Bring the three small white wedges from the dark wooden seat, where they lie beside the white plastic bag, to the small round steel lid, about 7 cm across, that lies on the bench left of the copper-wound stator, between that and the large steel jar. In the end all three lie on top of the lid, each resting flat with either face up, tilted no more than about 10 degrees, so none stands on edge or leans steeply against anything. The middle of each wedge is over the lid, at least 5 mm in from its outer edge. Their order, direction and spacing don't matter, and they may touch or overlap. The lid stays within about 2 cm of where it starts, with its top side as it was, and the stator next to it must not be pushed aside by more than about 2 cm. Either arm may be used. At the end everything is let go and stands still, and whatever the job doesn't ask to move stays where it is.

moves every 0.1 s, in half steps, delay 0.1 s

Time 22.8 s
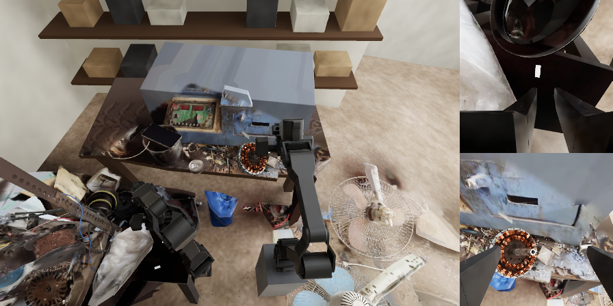C556 R541679382496564577600500505086 L427746322497598480600505508018

L504502485496518495500
L505502486496516495500
L503500488496514495500
L501500492498510497500
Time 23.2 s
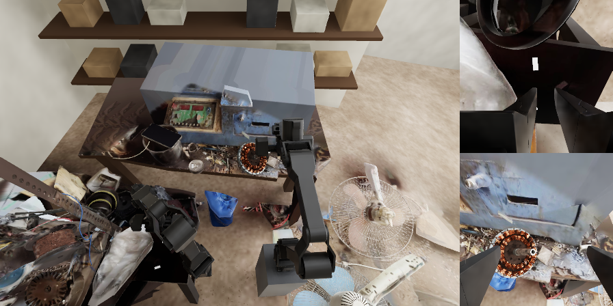C556 R541679382496564577600500505086 L428746320497597478600502498018

L501500492498506497500
hold
hold
hold
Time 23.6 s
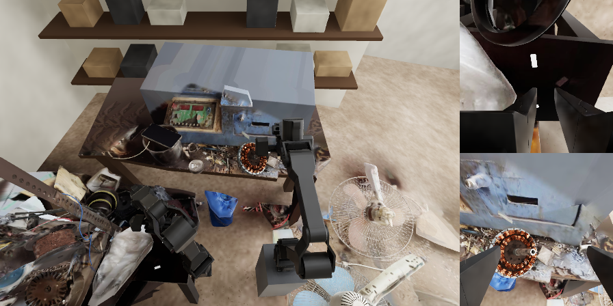C556 R541679382496564577600500505086 L428746319498597477600500494018

hold
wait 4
L498506501500516500511
L497512500500530500511
L497514500500538500505
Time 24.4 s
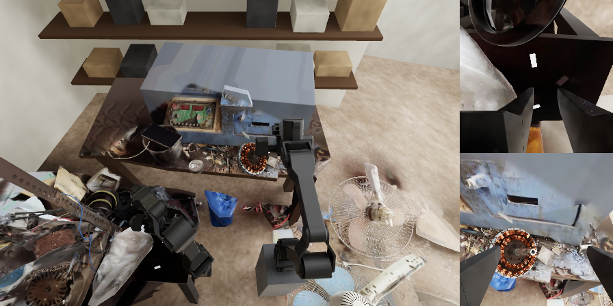C556 R541679382496564577600500505086 L428747319496597477599500484030

L497514500500536500500
L497514500498536501500
L497514500498536501500
L497514500498536501500
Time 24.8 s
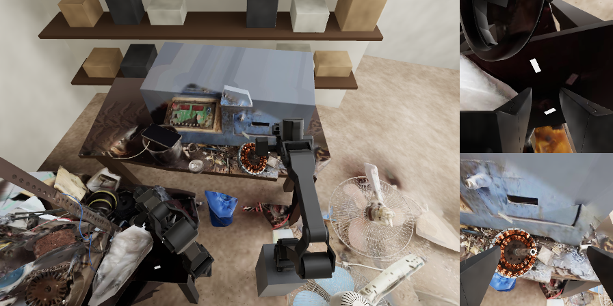C556 R541679382496564577600500505086 L427750319490597478592500460028

L497512500500536500500
L499514498499536498500
L497514500499538498500
L497514500498536501500
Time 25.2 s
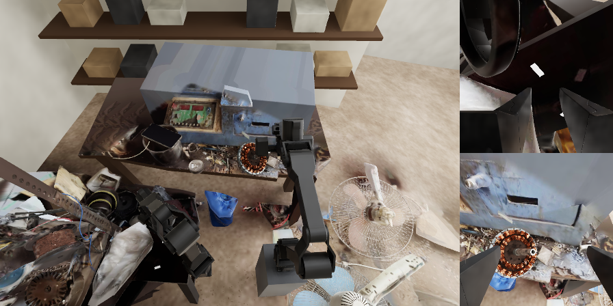C556 R541679382496564577600500505086 L427752319485597481578500438028

L497514500498536501500
L497514500500536500500
L497512500500536500500
L500508500500522500500
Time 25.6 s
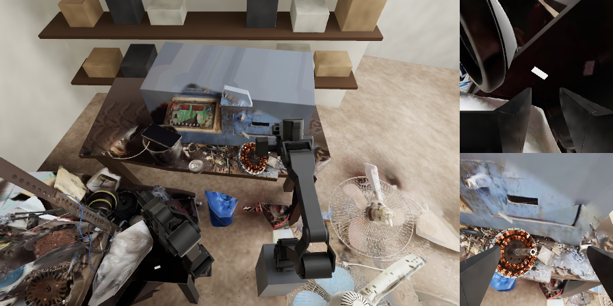C556 R541679382496564577600500505086 L426755319481597485563500422028

L500508500500518500500
L499510498500522500500
L500510500500524500500
L500508500500522500500
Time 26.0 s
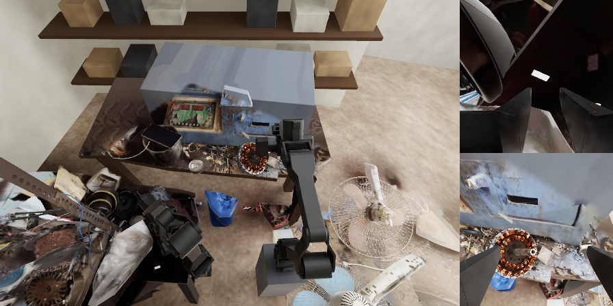C556 R541679382496564577600500505086 L425756318478597488548500412028

L500508500500522500500
L500510500499524498500
L498510501499524498500
L499510498500524500500
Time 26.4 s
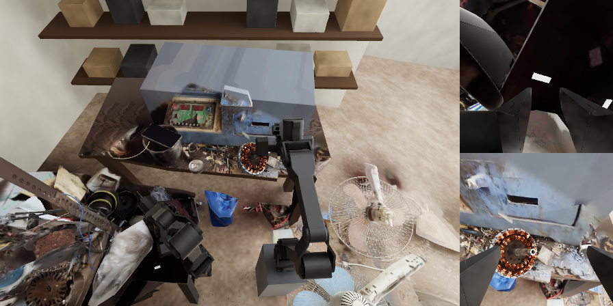C556 R541679382496564577600500505086 L425758319477597492536500407028

L499510498498526501500
L500508500498526501500
L500508500500524500500
L500510500500524500500
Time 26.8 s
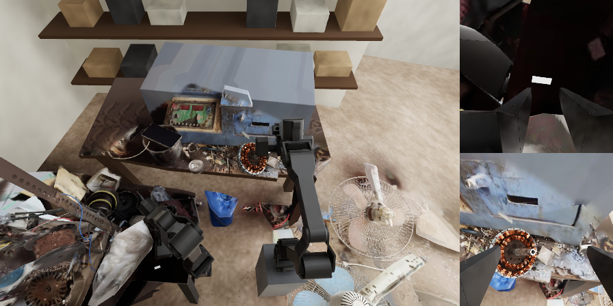C556 R541679382496564577600500505086 L425760318475597496517500401028

L498506501500514500500
hold
hold
hold
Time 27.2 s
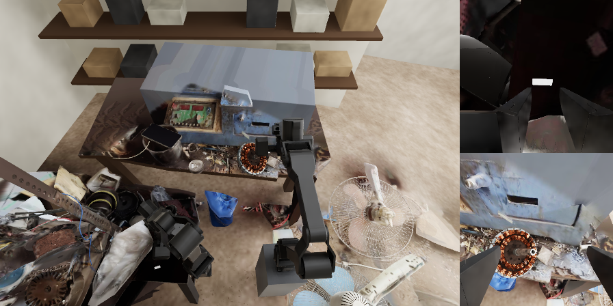C556 R541679382496564577600500505086 L424760319475597497510500401028

hold
L501504502
L501506504
L499508506
L498506504
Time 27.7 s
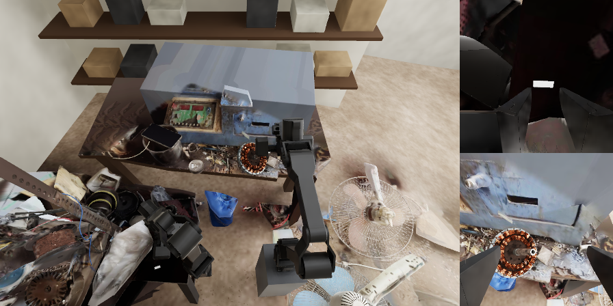C556 R541679382496564577600500505086 L425761319475597497510500401028

L498506501
L498506501
L500508500
L500508500
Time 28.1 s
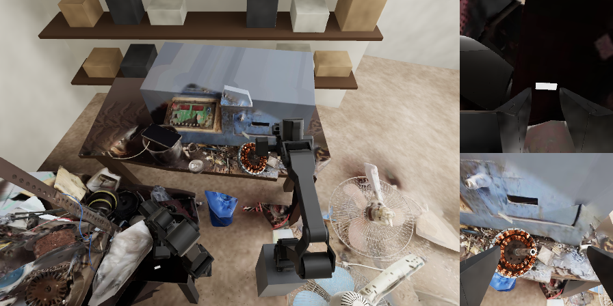C556 R541679382496564577600500505086 L424763319475597497510500401028

L499506498
L497504500
L500504500
L500504500
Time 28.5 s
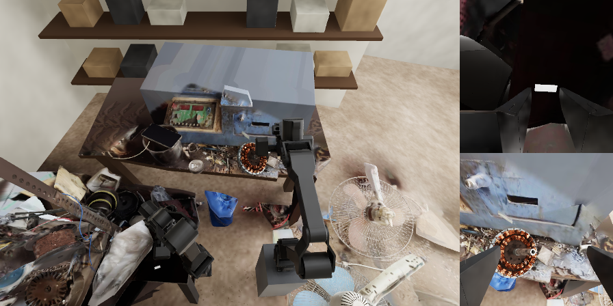C556 R541679382496564577600500505086 L424763319475597497511500401028

L502504499
L500504500
hold
hold
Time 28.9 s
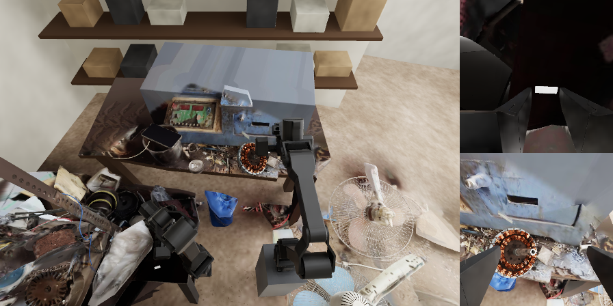C556 R541679382496564577600500505086 L424764319475597497511500401028

hold
hold
hold
L499500498
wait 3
L500500500500500500495
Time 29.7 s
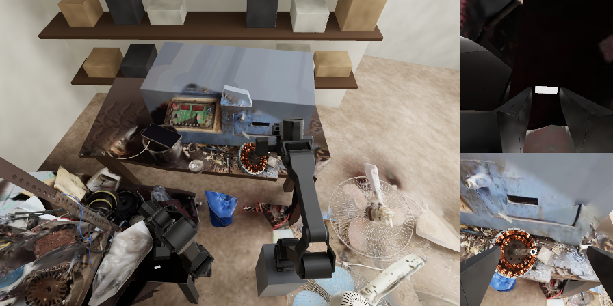C556 R541679382496564577600500505086 L424764319475597497511500401028

L500500500500500500495
L500500500500500500492
L500500500500500500492
L502502499499500498495
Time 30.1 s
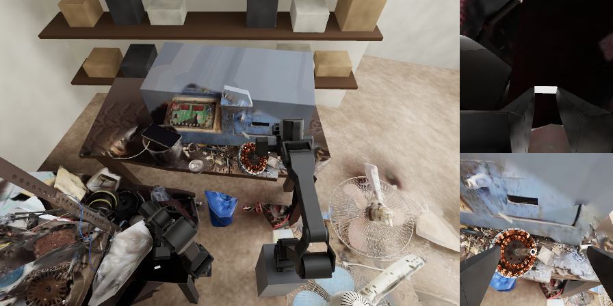C556 R541679382496564577600500505086 L424764319475597497511500401019

L502502499499500498492
L500500500500500500495
L500500500500500500495
L502498499500500500506
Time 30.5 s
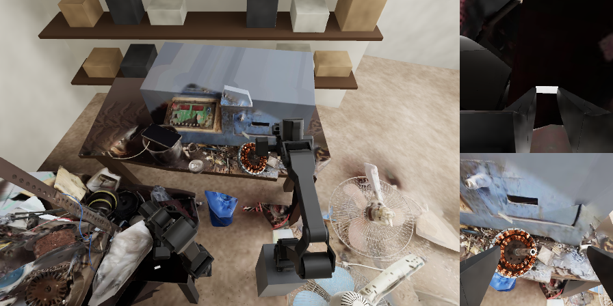C556 R541679382496564577600500505086 L424764319475597497511500401018

L502494499
L503488500
L502484503
L503478500
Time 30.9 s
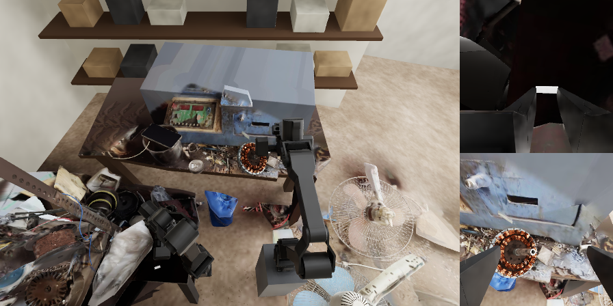C556 R541679382496564577600500505086 L424763319476597497511499401018

L500476500
L502474499
L502474499
L502474499
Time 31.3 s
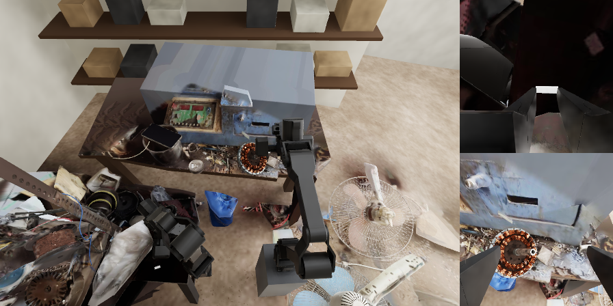C556 R541679382496564577600500505086 L425758319476597497511500401018

L502474499
L503472500
L503474500
L502474499
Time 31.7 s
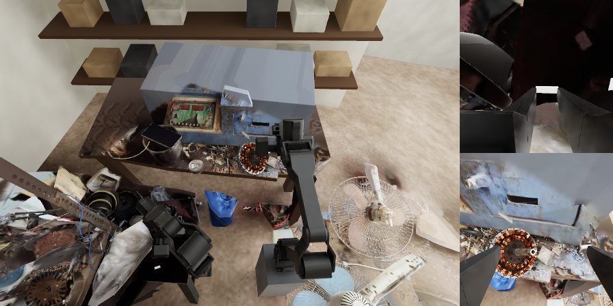C556 R541679382496564577600500505086 L426753318476597497510499401018

L500474497
L502484499
L500494500
hold
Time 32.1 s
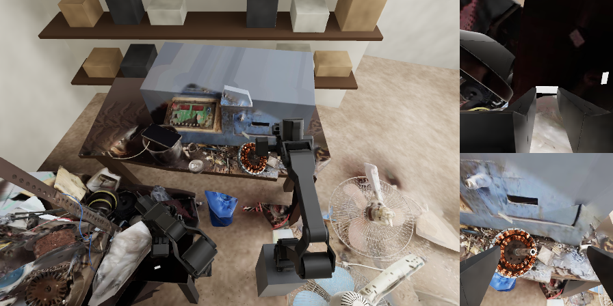C556 R541679382496564577600500505086 L426749318476597497511500401018

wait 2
L496496511501506502500
L490484540501518502500
L486472581502534503500
L488462620501550504500
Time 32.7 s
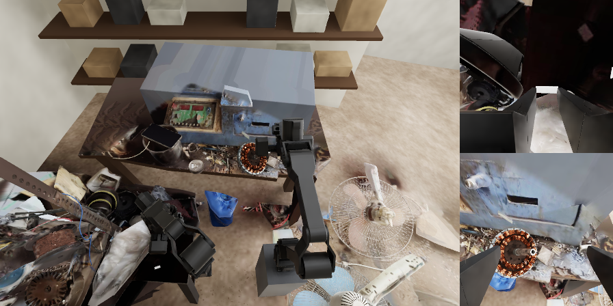C556 R541679382496564577600500505086 L425747323474597500503500400018

L502458652502562506500
L523456676503570508500
L549458688503574508500
L576462691503576508500
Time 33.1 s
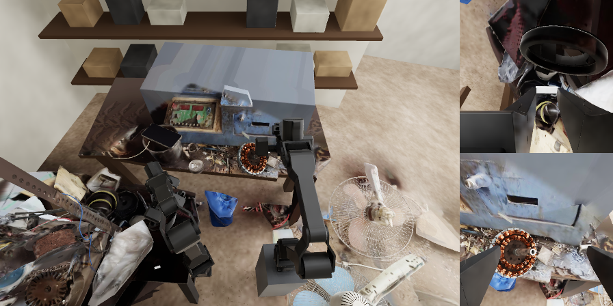C556 R541679382496564577600500505086 L428738359473595515454501411018

L599468678505572506500
L612476656505566506500
L612484626505556506500
L596490591504544505500
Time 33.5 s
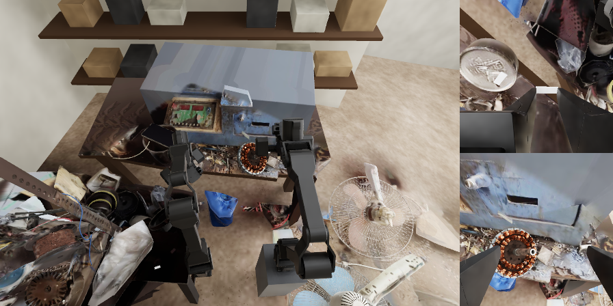C556 R541679382496564577600500505086 L447734388479594528421501438018

L560494553502526503500
L523498520501510502500
L504502502
hold
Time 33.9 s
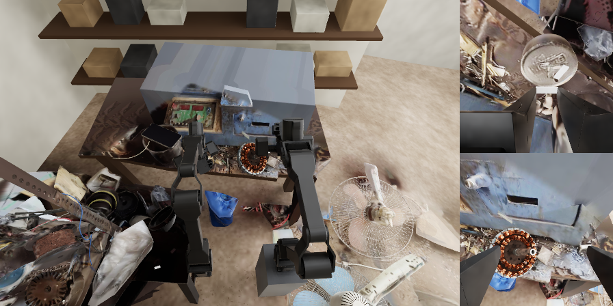C556 R541679382496564577600500505086 L457733398482593533412500452018

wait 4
L502506496
L506512491
L506516488
L507514490
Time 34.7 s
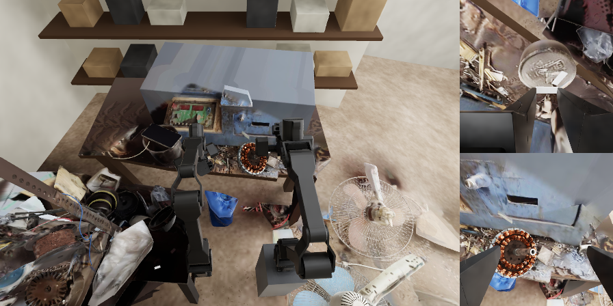C556 R541679382496564577600500505086 L458735396482593533412500452018

L509514488
L507514490
L504510492
L500508497
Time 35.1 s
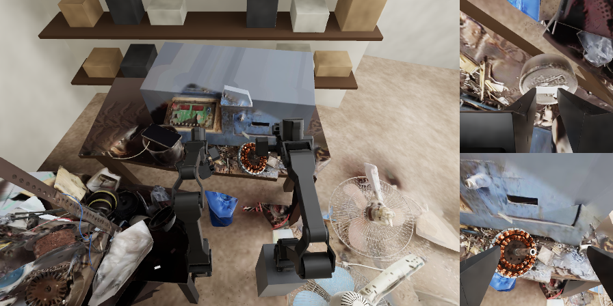C556 R541679382496564577600500505086 L459738394483593533412500452018

L502510499
L500510500
L500508500
L500504500497500500514
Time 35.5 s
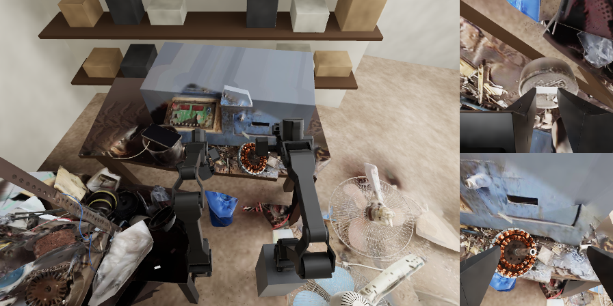C556 R541679382496564577600500505086 L459739394482593533412500452018

L502502499497500500512
L500500500500500500506
hold
hold
